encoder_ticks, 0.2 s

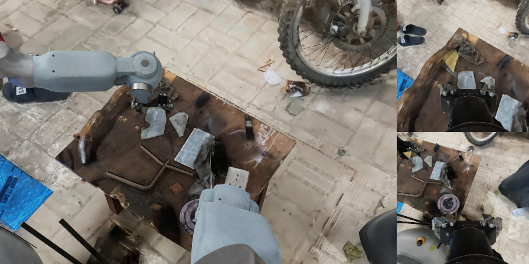R joints 95 52 -145 123 136 -20 12, 425 -249 158, 33 11 -94, 34 -94 0, 102. L joints -21 -66 62 -65 -152 9 -75, 649 167 27, 26 18 -95, 55 -84 -1, 77. Camera 52 -421 1094, 47 33 -82, 59 -81 1
3123,2644,393,3452,3597,1816,2182,102,1813,1294,2759,1310,324,2153,1197,77

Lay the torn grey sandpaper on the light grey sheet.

3123,2644,393,3452,3597,1816,2182,104,1822,1290,2750,1317,336,2158,1200,78
